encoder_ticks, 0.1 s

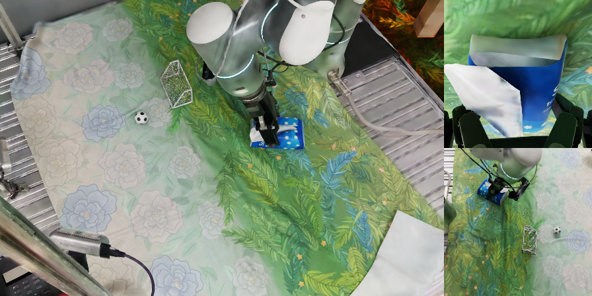R joints 30 -16 2 140 34 47 33, 228 148 26, -37 23 -90, -52 -85 0, 76. Camera 648 567 1002, -24 -40 -89, -89 46 3
2387,1869,2070,3637,2439,2586,2429,76

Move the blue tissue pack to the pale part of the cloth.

2386,1898,2069,3642,2426,2565,2446,36
